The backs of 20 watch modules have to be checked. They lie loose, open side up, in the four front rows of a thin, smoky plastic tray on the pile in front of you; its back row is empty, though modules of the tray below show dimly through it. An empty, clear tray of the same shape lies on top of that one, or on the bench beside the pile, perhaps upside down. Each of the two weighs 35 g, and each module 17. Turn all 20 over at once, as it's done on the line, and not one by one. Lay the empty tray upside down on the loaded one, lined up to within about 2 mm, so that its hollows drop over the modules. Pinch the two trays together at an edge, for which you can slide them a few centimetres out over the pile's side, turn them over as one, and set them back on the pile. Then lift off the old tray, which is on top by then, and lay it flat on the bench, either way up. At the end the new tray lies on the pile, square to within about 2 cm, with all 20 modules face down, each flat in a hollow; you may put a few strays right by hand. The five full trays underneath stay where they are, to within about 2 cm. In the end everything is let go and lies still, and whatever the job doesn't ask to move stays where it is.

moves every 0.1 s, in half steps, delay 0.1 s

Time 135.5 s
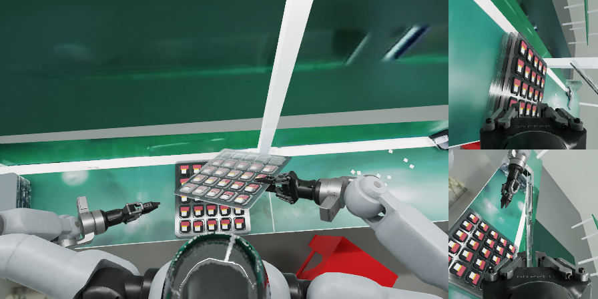C567 R521736324417549527488437577015e640684234 L444786317581545537541411519028e364664280

R498496503432540524490
R499496502432540524490
R497496500432538524490
R497496500432538524490
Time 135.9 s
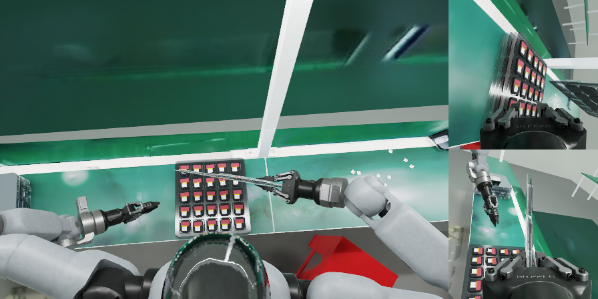C567 R520735324416548526522485596015e640684235 L444786317581546537541411519028e364664280

R499496504432540524490
R500498503432538524490
R500498500430538523490
R500500500430538523490
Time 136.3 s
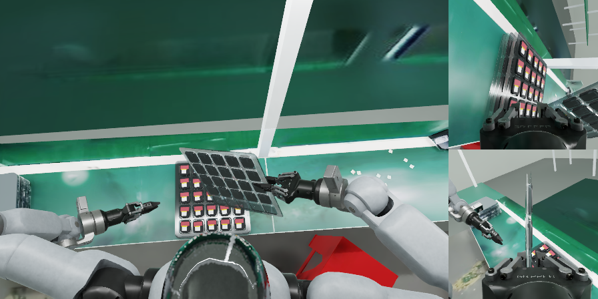C567 R521736325416547526547539579015e640684235 L444786317581546537541411519028e364664280

R499498502433538523490e500488500
R499498502432540524490e500486500
R500498500430540523490
R498498496437534521490
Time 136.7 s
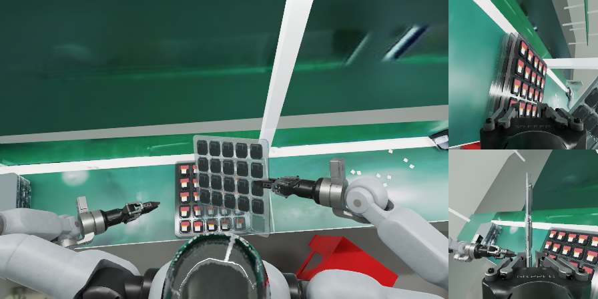C567 R521736326416546528553578532015e640682235 L444786317581546537541411519028e364664280

R498496499446530519490
R498506503460520517490
R497518508471514516490
R496542515478504519490
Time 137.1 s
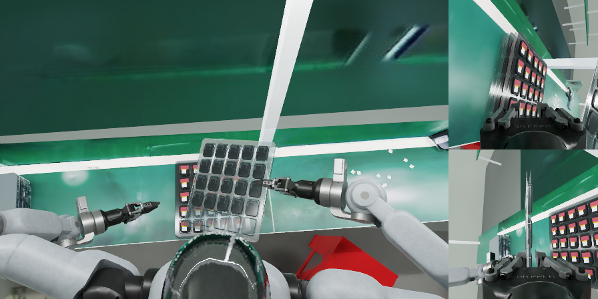C567 R522738326415544527545589497015e640683237 L444786317581546537541411519028e364664280

R497560518483498522490
R499548514488498516490
R501550516493496512490
R494554518497490518490
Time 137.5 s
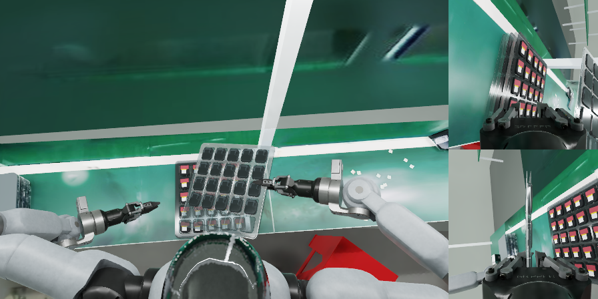C567 R521748329410537522536593491015e640687244 L444786317581546537541411519028e364664280

R496570519496490519490
R499570522498490519490
R499570522501488518490e483568562
R498570523500488517490e479574562
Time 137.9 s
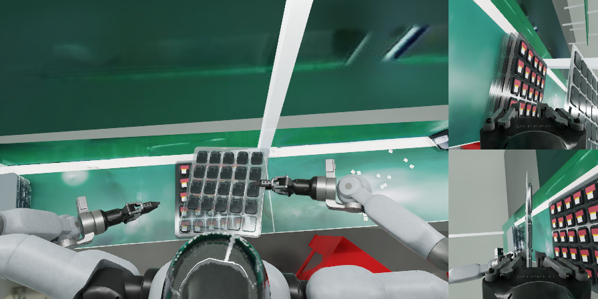C567 R521763332404525513524597494015e638698258 L444786317581546537541411519028e364664280

R497568528500490520490
R497566528501488518490
R498568526501488518490
R498570526501490516490
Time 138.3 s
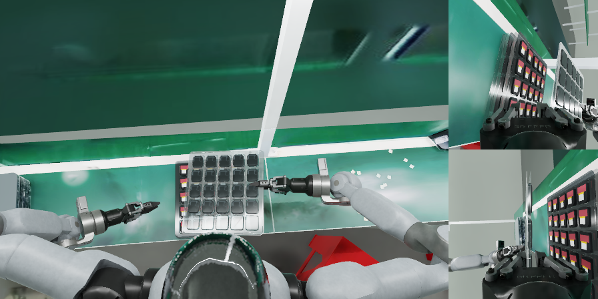C567 R520777335401512503512599496015e632711271 L444786317581546537541411519028e364664280

R496568525501490516490
R497564520501492516490e446548572
R497540518500496510490e460522560
R500536513500496503490
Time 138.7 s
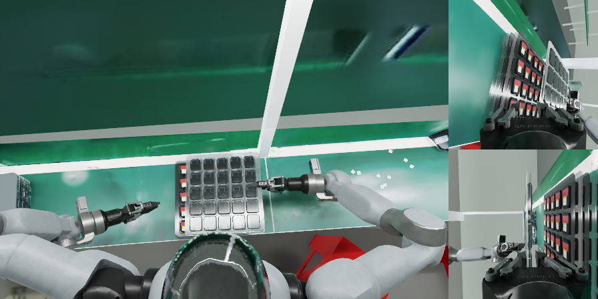C567 R519789338400504497504600497015e623721282 L444786317581546537541411519028e364664280

R500526513502496507490
R496526509501496508490
R495522506e471512533
R497516508e476504532
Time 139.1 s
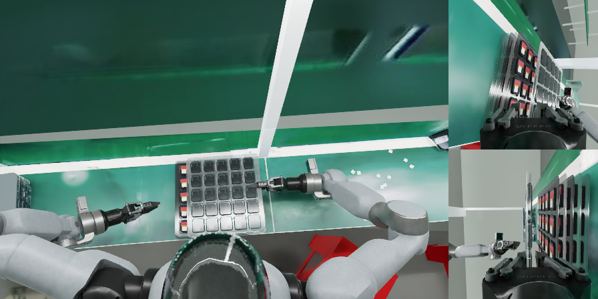C567 R520795339400500495500600497015e618725288 L444786317581546537541411519028e364664280

R498510506502498504490
R498500506
R496502505
R496504502
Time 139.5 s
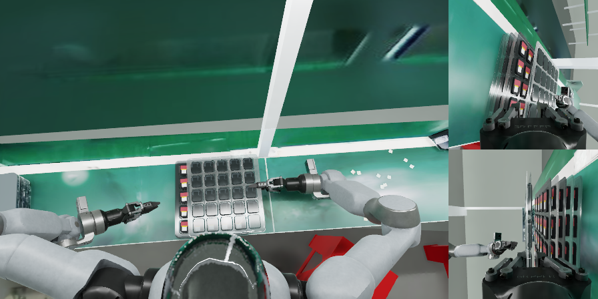C567 R520798340400500495500600498015e615726292 L444786317581546537541411519028e364664280

R494504501e484498521
R496504502e483498522
R496502502
R496498505
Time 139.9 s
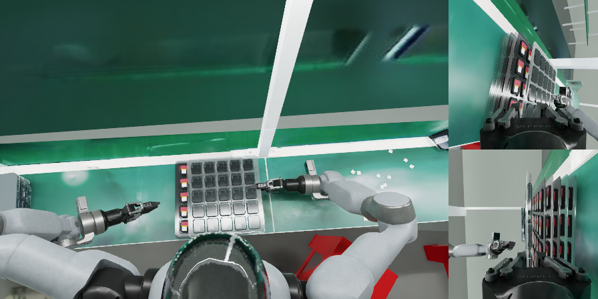C567 R520800340400500494500600498015e613726294 L444786317581546537541411519028e364664280

R496492505
R495492504
R496490502
R496490502
R496490502
R496492502
R496490502
R496492502
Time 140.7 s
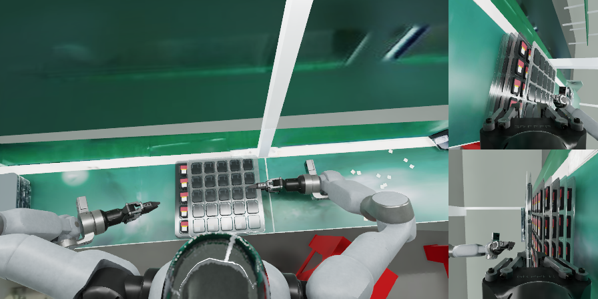C567 R520800340400500495500600498015e613726295 L444786317581546537541411519028e364664280

R496494502
R498494503
R498494503
R498494503
R498494503
R498496503
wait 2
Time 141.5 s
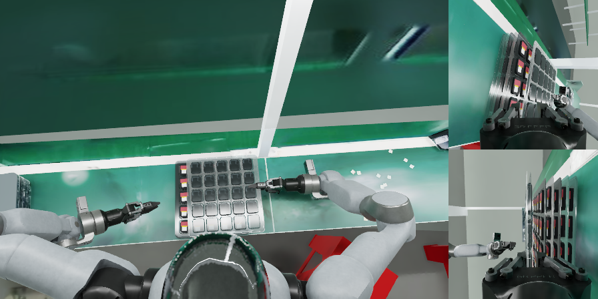C567 R519799340400499494499600498015e612726295 L443786317581546537541411519028e364664280

hold
R500502500
R500506500
R498512499
R500514497
R500510497
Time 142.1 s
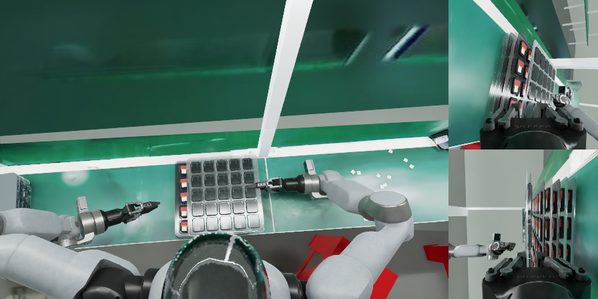C567 R519801341400498495498600498015e611727295 L444786317581546537541411519028e364664280

R500512497e488500513
R500514497e486502515
R501512496
R501510498
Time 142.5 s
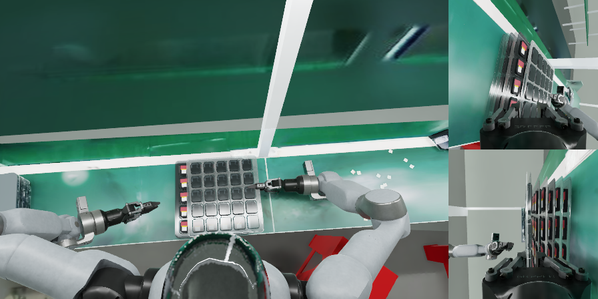C567 R519802341400498495498600498015e609728297 L443786317581546537541411519028e364664280

R501514498
R502512497
R502516497
R501520496
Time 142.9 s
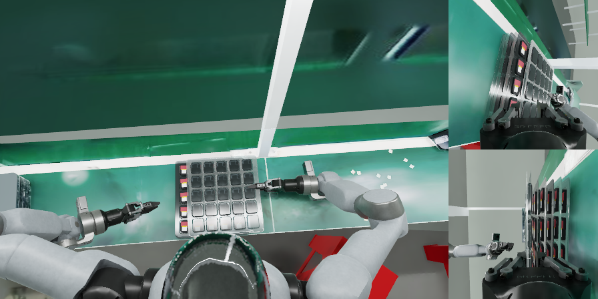C567 R519803341400497495497600498015e609729297 L443786317581546537541411519028e364664280

R500500500500500500490
hold
hold
hold
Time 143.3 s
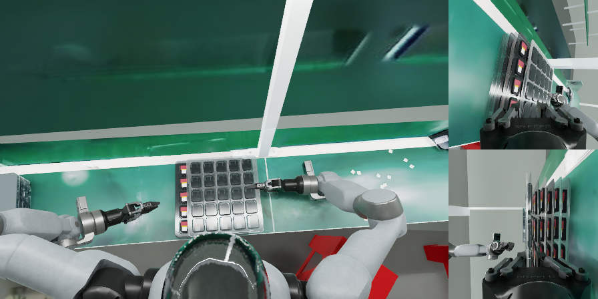C567 R519803341400497495497600498015e608729297 L443786317581546537541411519028e364664280

hold
R501504498500500500514
R501502498500500500509
R501504498500500500507
R501508498
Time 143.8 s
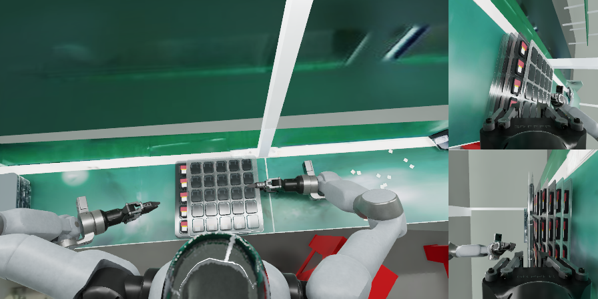C567 R519802341400496495496600498024e608729297 L443786317581546537541411519028e364664280

R501508498
R501508496
R508508496500502497500
R514508498500504497500
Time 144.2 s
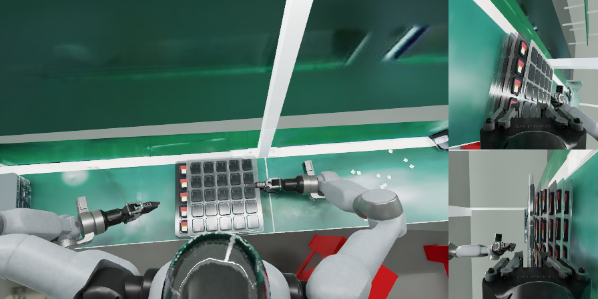C567 R519802341400496495496600499024e609729297 L443786317581546537541411519028e364664280

R531510498500510497500
R543510499498514496500
R550510497498516496500
R545508496498514496500
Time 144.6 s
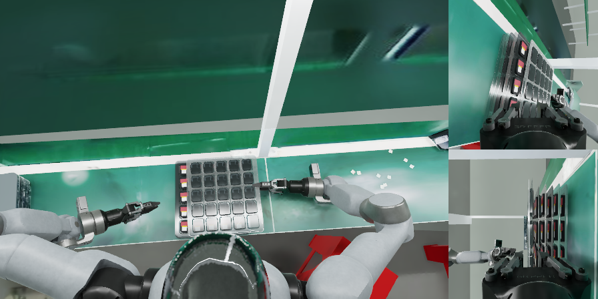C567 R526802343400496504496600499024e613727293 L443786317581546537541411519028e364664280

R535510493498510496500
R529508494500508497500
R525506494
R520506493500504497500
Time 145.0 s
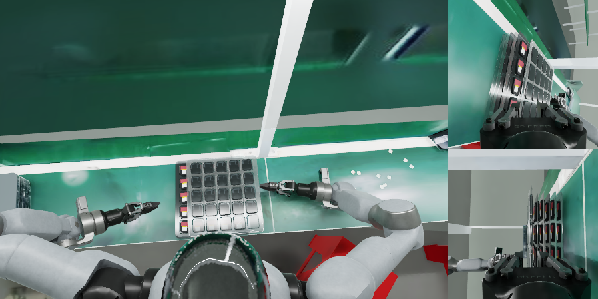C567 R532801343401497511497600499024e617726289 L443786317581546537541411519028e364664280

R513504490
R508502483
R502500481
R499500484
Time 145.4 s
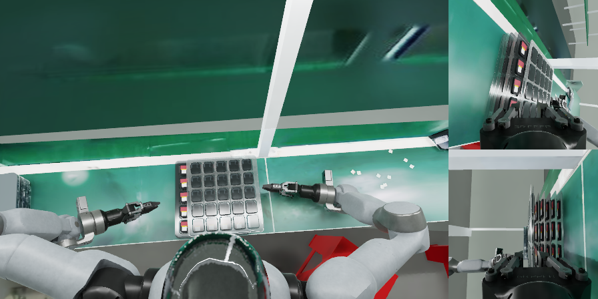C567 R533800341401497512497600499024e619724287 L443786317581546537541411519028e364664280

R498502489
R499506492
R501508496
R502510497
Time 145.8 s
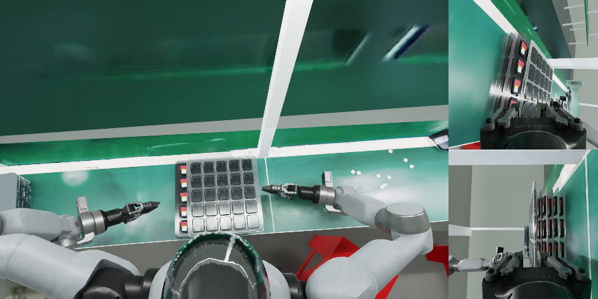C567 R533800340401497512497600499024e620723287 L443786317581546537541411519028e364664280

R504510495
R504510495
R502508497
R502508497
R504510495
R505510496
R504510495
R504510495
R504510495
R504510495
R504508495
R504508495
R502508497
R502508497
R502508497
R501508496
R501506496
R501506496
R501506496
R501508496
R501508496
R501506496
R501506496
R495506494
R489506492
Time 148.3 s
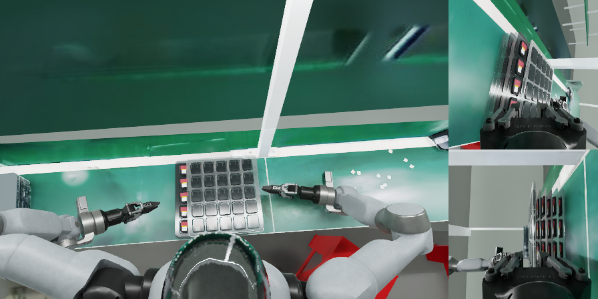C567 R533800340401498512498600499024e620723287 L443786317581546537541411519028e364664280

R484504491498498499500
R483502492
R481502496498494499500
R481500496500492500500
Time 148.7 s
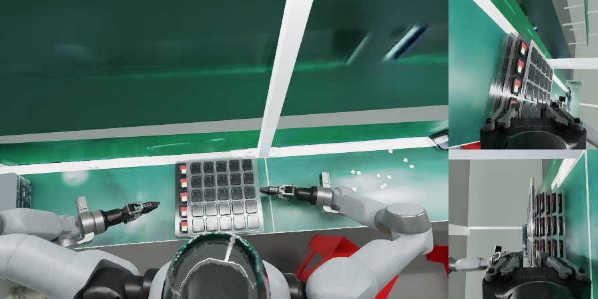C567 R529800338401498510498600498024e620723287 L443786317581546537541411519028e364664280

R478502499500492500500
R480504497498492499500
R478504496498492499500
R476502495500492500500
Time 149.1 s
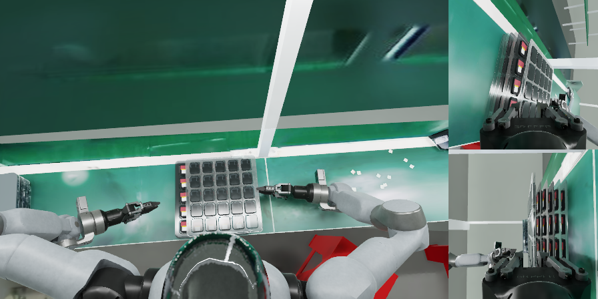C567 R526800338400498505498600498024e618724290 L443786317581546537541411519028e364664280

R476504495501492498500
R475504494500492500500
R475502494498492499500
R476502492498492499500
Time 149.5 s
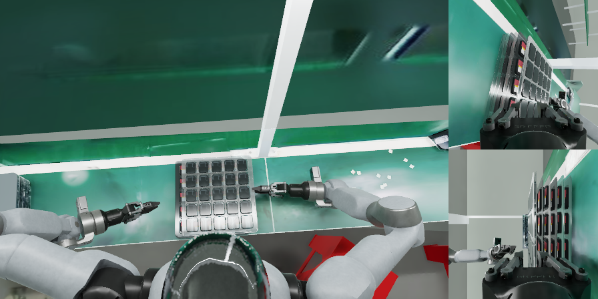C567 R522800338400498501498600498023e616725292 L443786317581546537541411519028e364664280

R484502495500494500500
R484504495500494500500
R486506495500494497500
R486506495500494497500
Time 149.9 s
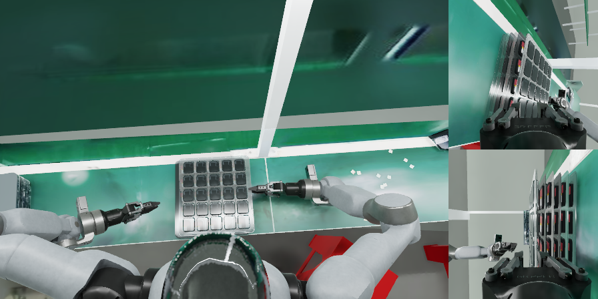C567 R519799338400498497498600498023e614725294 L443786317581546537541411519028e364664280

R486508495500494497500
R485508494498494499500e484498521
R489508494e486496519
R490510493
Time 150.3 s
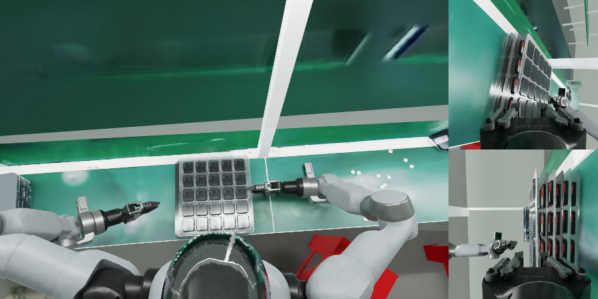C567 R517799338400498495498600498023e613725296 L443786317581546537541411519028e364664280

R493508492
R493508492
R495508494
R495508494
R495508494
R495508494
R493508492
R489508492
R483508492
R485508494
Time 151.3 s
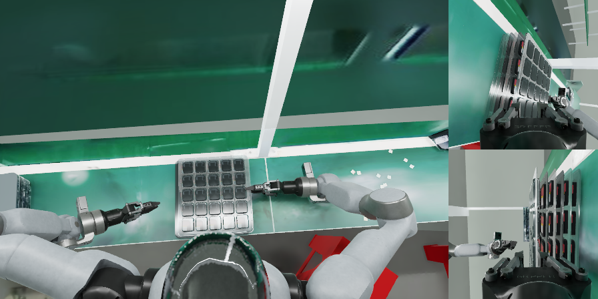C567 R517799338400498495498600498023e612724297 L443786317581546537541411519028e364664280

R483508492
R482508491
R482508491
R486508492
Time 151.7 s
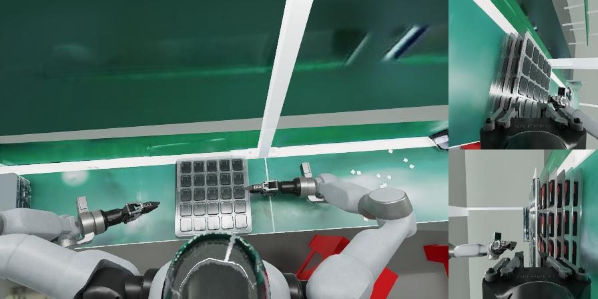C567 R515799338400498495498600498022e612724297 L443786317581546537541411519028e364664280

R492508491
R492508491
R492508491e493498510
R492508491
R492508491
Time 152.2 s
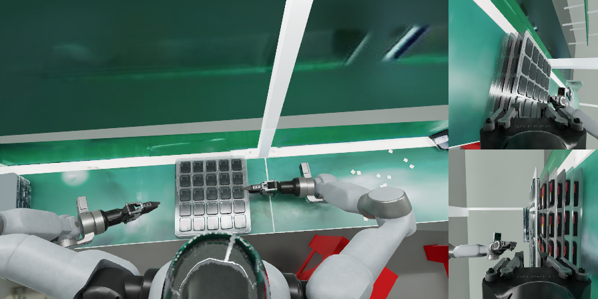C567 R515799338400498495498600498022e612724298 L443786317581546537541411519028e364664280

R493508492
R493508492
R493508492
R493508492
R499508492
R503508492
R503508492500498497496
R500510493
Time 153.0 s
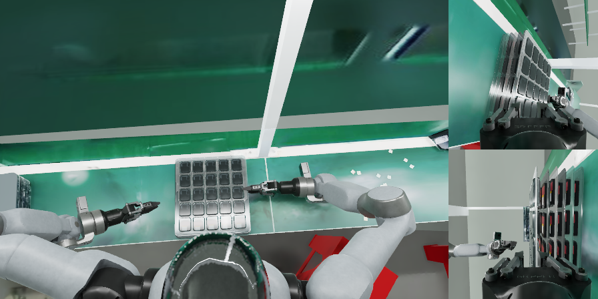C567 R515799338400498495498600498022e611724298 L443786317581546537541411519028e364664280

R499510494500498497492
R501508496500498500494
R501508498500498500493
R500508497498500499495
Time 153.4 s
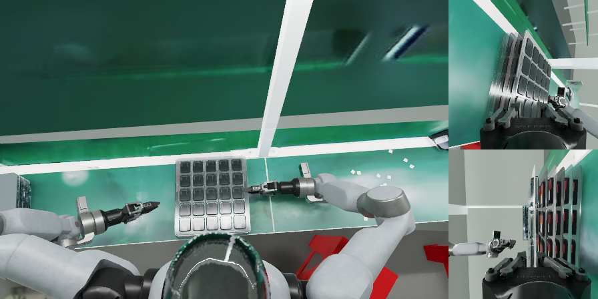C567 R515800337400498494498600498014e611724298 L443786317581546537541411519028e364664280

R500506497500500497487
R501504496498500499490
R502504497500500500494
R501504498500500500494
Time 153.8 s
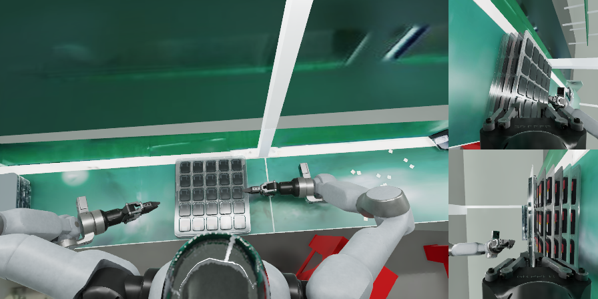C567 R514800337400499494499600498008e611724298 L443786317581546537541411519028e364664280

R501504498500500500494
R501500498
R500496497
R500482497e511478506
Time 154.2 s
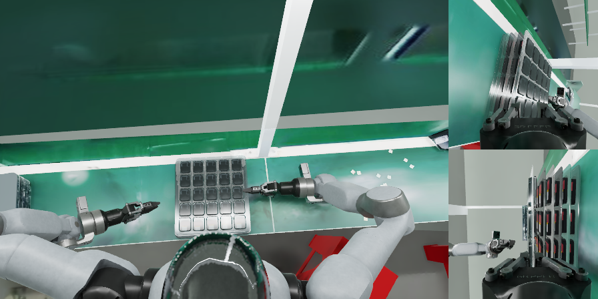C567 R515800337400498494498600498008e611723298 L443786317581546537541411519028e364664280

R501470498e518468503
R501470498
R501476498
R501490498
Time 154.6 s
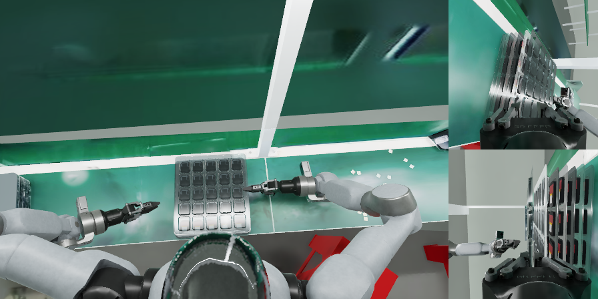C567 R514794337400498494498600498008e613720299 L443786317581546537541411519028e364664280

hold
R501502498
R501504498
R501504498
R501504498
R501504498
R501504498
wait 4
R511500488501504498494
R522500477501510498494
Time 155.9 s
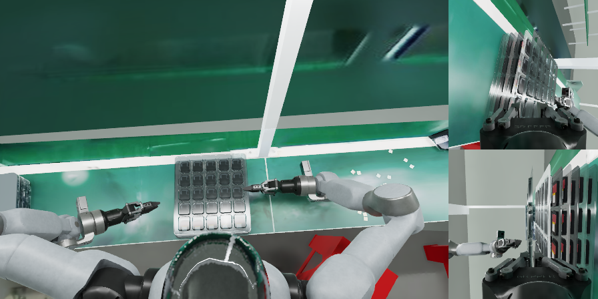C567 R515794337400499495499600499008e616718296 L443786317581546537541411519028e364664280

R538498459500518500494
R545500446497522500494
R542500447497520500494
R541496448499522502494
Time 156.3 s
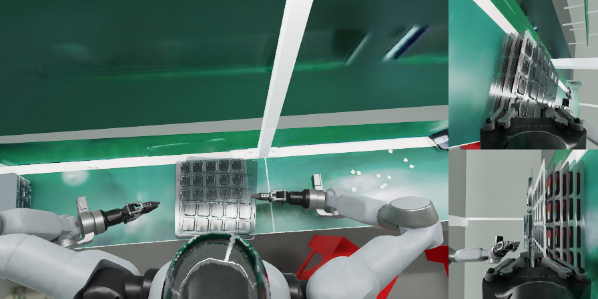C567 R524795328400500509500600498008e624715286 L443786317581546537541411519028e364664280

R545494449499526502494
R541498451499522502494e535490426
R543498452499524502494e531490425
R548496456502530501494
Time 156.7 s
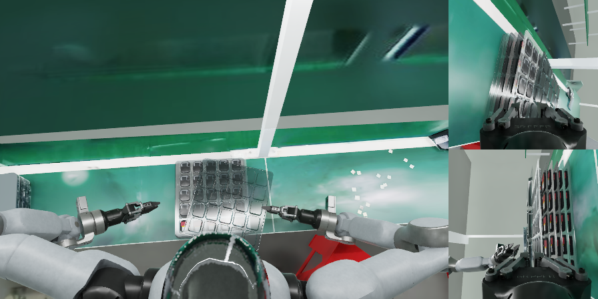C567 R532795320403499523499600499008e631713275 L443786317581546537541411519028e364664280

R538498459497524500494
R537498460497524500494
R546494462502532501494
R533500465499522502494
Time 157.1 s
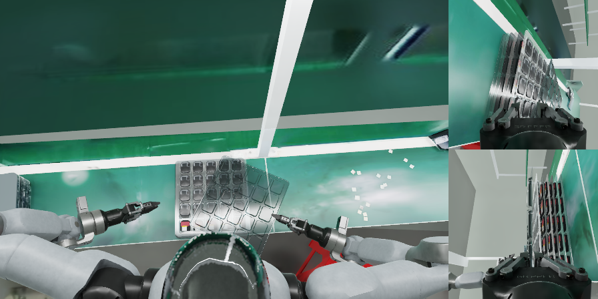C567 R543794313411499546499600500008e635710263 L443786317581546537541411519028e364664280

R531500465497520500494e508496459
R542494474502532501494e507496453
R553500462499538502494
R548500466499536502494
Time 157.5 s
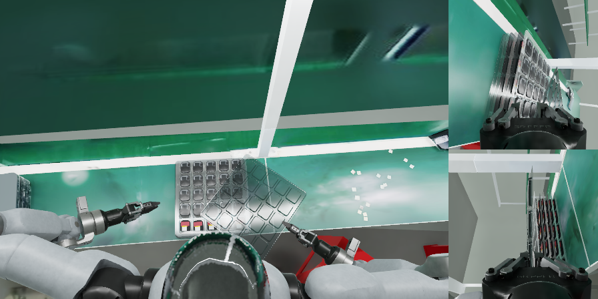C567 R550795308420499560499600499008e636709256 L443786317581546537541411519028e364664280

R544496478500536500494
R540498483499538502494
R538498486499538502494
R534498488499536502494e495518459
